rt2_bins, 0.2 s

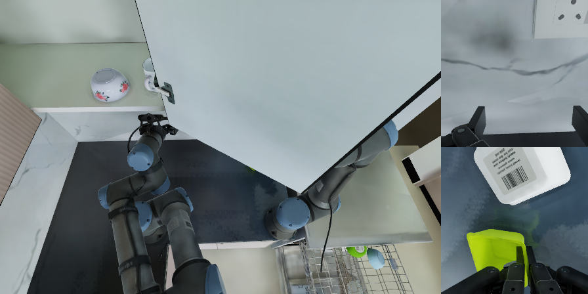R 287 -225 23, 8 45 -89, -78 -53 -34, 4. L 374 221 317, 86 -2 -52, -3 -100 0, 88. Camera -196 -12 1069, 50 -1 -86, -3 -100 0

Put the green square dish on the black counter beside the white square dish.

0 128 128 128 128 128 128 180 128 128 128 128 128 128 0
